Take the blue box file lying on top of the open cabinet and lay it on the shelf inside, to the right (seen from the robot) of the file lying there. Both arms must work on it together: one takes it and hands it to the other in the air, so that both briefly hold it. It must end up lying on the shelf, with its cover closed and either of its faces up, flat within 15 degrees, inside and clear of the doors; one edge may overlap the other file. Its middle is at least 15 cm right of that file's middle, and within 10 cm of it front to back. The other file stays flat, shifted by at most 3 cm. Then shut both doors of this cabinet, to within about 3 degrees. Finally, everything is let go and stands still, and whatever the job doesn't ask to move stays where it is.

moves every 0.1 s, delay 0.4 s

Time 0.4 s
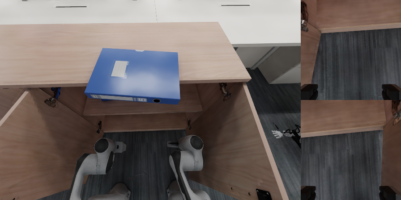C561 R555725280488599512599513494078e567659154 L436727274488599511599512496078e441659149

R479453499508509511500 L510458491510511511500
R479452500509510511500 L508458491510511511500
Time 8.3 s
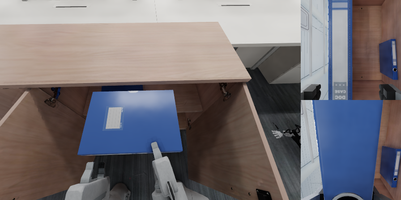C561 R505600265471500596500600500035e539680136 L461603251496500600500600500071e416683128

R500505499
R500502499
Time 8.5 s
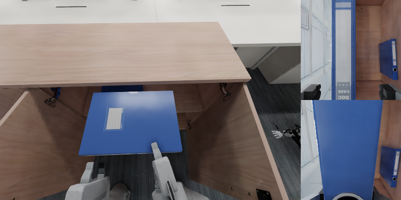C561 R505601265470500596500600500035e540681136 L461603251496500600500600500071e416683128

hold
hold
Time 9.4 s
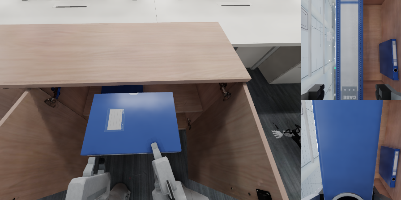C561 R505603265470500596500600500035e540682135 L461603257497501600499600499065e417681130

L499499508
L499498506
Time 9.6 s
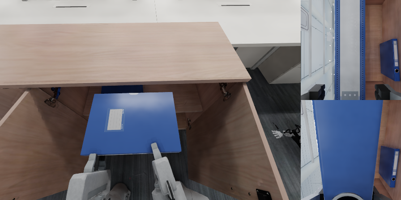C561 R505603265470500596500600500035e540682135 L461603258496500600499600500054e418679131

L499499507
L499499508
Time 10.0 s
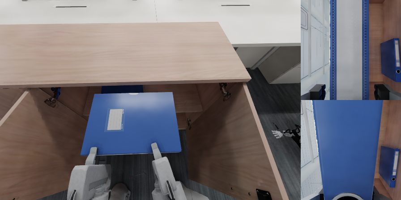C561 R505603265470500596500600500035e540682135 L461603262496500600499600500059e419677132

L499500501501500500460
L498500500500500499460
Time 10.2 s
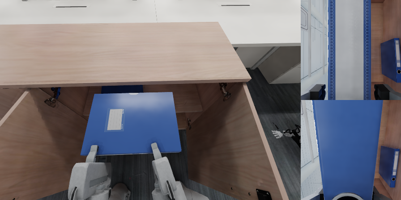C561 R505603265470500596500600500035e540682135 L461603263496500600499600500059e419676133

L498501500500500499466
L498500500500500499466
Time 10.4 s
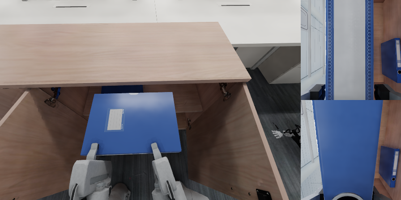C561 R505603265470500596500600500035e540682135 L461603264497500600499600500044e419676133

L498500500500500499466
hold
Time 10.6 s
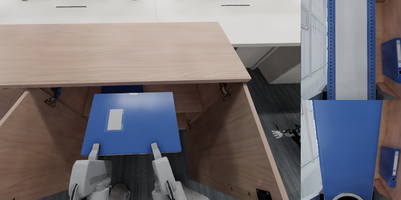C561 R505603265470500596500600500035e540682135 L461603264497500600499600500035e419676133

hold
hold
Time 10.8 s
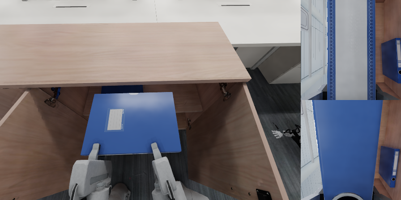C561 R505603265470500596500600500035e540682135 L461603264497500600500600500035e419676133

hold
R501500499500500500523
R501500499500500500523
R501500498500500500523
R500501498499500500505 L502499499
R506500489499500499500 L503503502
R512499480499500498500 L502507507
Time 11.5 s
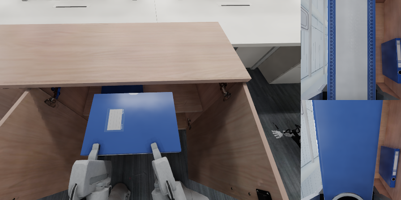C561 R505603265471499596500600501053e540682135 L460603264496500600501600500035e419676133

R522495481498501495500 L502512513
R528491489496502493500 L503513516
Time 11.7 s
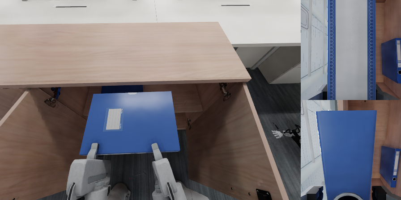C561 R505603264470499595499600501059e540683134 L460603264497500600501600500035e420676133

R532486502495503492500 L505516519
R530484508496503492500 L507517519
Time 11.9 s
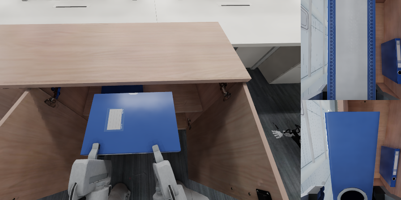C561 R507602260471499596500600501057e541685133 L461604265497500600500600500035e420676133

R528485513496504492500 L510520521
R527485514496504492500 L513521521501499501490
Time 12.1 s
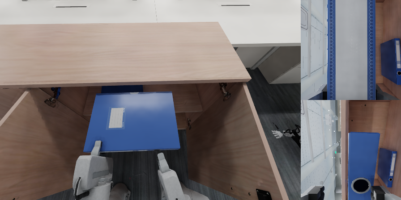C561 R513600257472502596505600499057e542685132 L461607269497500600500600500035e422675134

R526484515496503492493 L516521521501498501490
R526484516496503491493 L517521520
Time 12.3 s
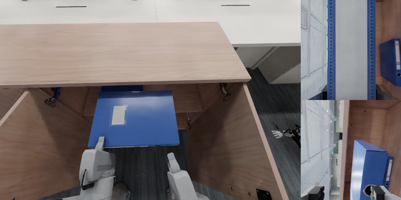C561 R520596258474507596510599496057e543682133 L462611273497500600500600500035e424673134

R526486518495503491491 L519520518500498500490
R525485518496503492500 L520520517
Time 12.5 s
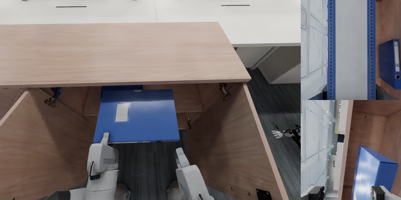C561 R526593261477510597516599493057e544679136 L465616277497500600500600500035e428671135

R525485519496503492489 L521519517501498500490
R525485520496504492500 L520520518
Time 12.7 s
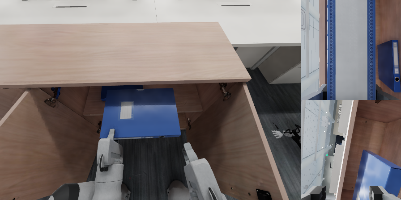C561 R531590265480514597522597491045e544675139 L468621282495500600500600500035e434669136

R525485519496504492489 L519520518501498500490
R525485518496503492495 L521520517
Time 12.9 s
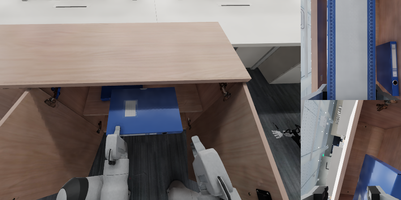C561 R537587268483517597527596488040e545670143 L472625285494501600500600499035e439668138

R527487518495502493486 L521520517500498500490
R529486518495502493493 L521520518
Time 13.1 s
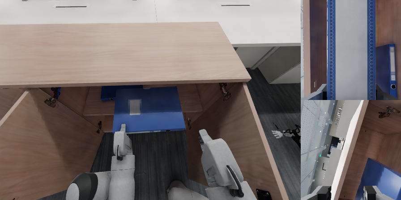C561 R542584272486521597532594485033e546666148 L476630289493500600500600500035e446667140

R528487517496503492495 L521518518501498501490
R528488514496503493496 L521518518
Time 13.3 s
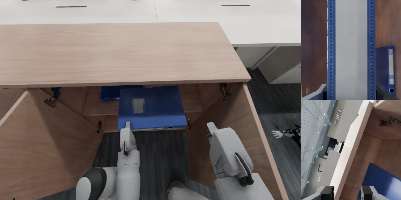C561 R547580276490523597537591482024e547662152 L481634293492500600500600500035e453666142

R530490512495502493492 L521519519501498500490
R531490512495502493500 L520519518
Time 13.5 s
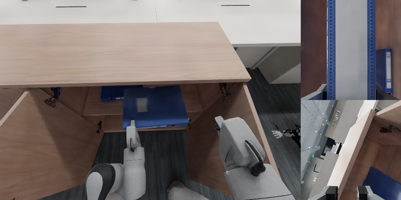C561 R554578280492527596541589479011e549659157 L485639296491501600500600499035e459666144

R532492508496501494496 L521519517
R532495504496501495492 L521519517501499500490
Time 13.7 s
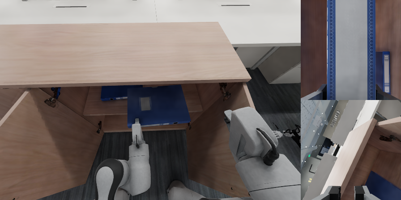C561 R559575283496529596545586476010e550656162 L489643300490500599500600500035e466666147

R534497500496500496500 L520519517501498500490
R533500496496499497500 L521519517501498500490
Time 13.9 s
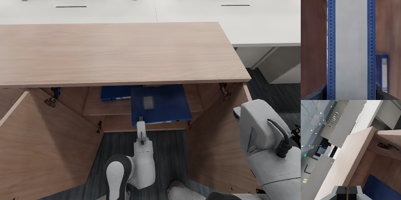C561 R566573285499532595549583472007e552653167 L493648304489501599500600499035e473667151

R532504493496499499500 L521519517501498500490
R531506489496499500500 L521519517
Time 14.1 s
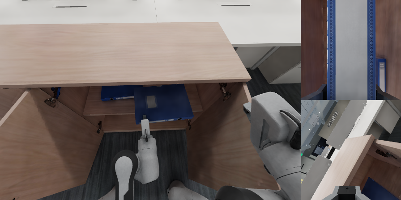C561 R573572286501534594551581470000e554652170 L497653308488501599500600499035e479669154

R526509484496498501500 L521519517501498500490
R523513482497497502500 L521519517
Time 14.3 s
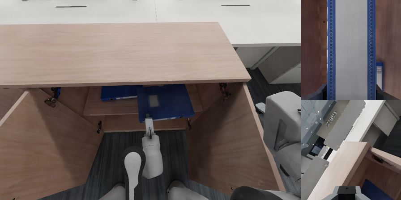C561 R580571285501536593553579468000e557651171 L502657312487500599500600500035e485671157

R523515479498496502500 L520519517500498500490
R522517479498496502500 L519521516
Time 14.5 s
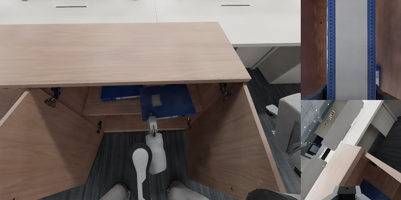C561 R587572283501539592553578467000e559651172 L506662315486500599500600500035e490673161

R521518480497496503500 L517523515
R520517480497497503500 L516524514501499501490
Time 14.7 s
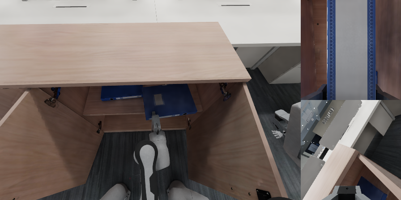C561 R592574279499541591552578466000e560651170 L510667319485500599500600500035e494676164

R519520480497496504500 L512522510
R518523481496495505500 L508519505
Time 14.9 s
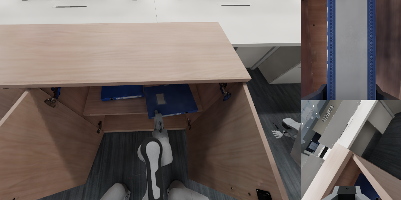C561 R597577274496541591552579467000e561653166 L514671322484501599500600499035e497678167

R518524483496495505500 L504516502
R513527486496494506500 L502514501
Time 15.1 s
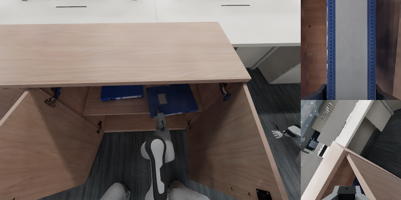C561 R602581270493543590550580466000e562654164 L517677325483501599500600499035e501681170

R508532488495493507500 L502511501
R506531490496493506500 L501508499
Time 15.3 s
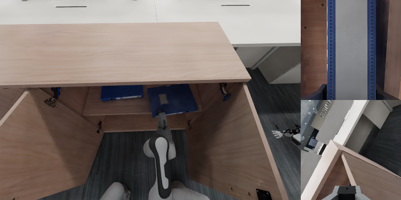C561 R605585265488545589548581466000e564655161 L519681327483500599499600499035e504684171

R501524493497495505500 L501503499501499500520
R493521496497496504500 L501500499501499500520
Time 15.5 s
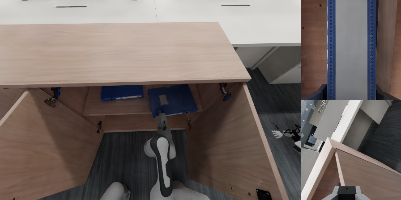C561 R609590262482547587546582465000e565657158 L519685327483501599499600499035e506687172

R489516499497497503500 L501498498500500500519
R488511499498498502500 L501500497
